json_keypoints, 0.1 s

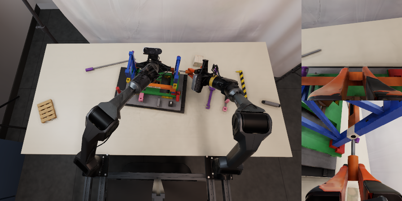R 449 -176 142, 60 62 -51, 70 -10 70, 17. L 483 8 171, 65 -9 -75, -13 -99 1, 18. Camera 2 -3 980, 33 3 -94, 2 -100 -3
{"right": {"points": [377.2, -250.1, 203.3, 435.9, -173.8, 129.3, 461.6, -177.4, 155.1]}, "left": {"points": [404.5, 18.5, 261.7, 480.3, -10.9, 171.5, 485.2, 26.7, 171.3]}}

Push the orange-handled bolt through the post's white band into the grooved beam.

{"right": {"points": [378.3, -244.9, 203.2, 442.8, -169.3, 135.2, 456.9, -171.3, 149.2]}, "left": {"points": [404.4, 18.5, 261.6, 481.4, -2.1, 171.4, 483.9, 17.9, 171.3]}}
